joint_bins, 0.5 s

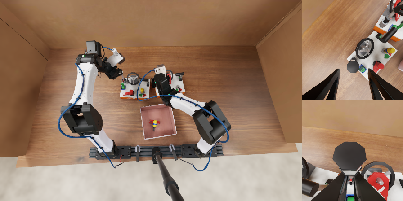R joints 35 107 58 18 22 13, 450 -17 137, 87 14 -48, 16 -99 0, 11. L joints 3 110 100 -60 23 49, 443 212 198, 34 -38 -86, -76 -65 -1, 52. Camera 31 33 899, 31 -1 -95, -2 -100 0

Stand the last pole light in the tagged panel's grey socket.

128 127 128 127 128 128 0 128 128 128 128 128 128 140
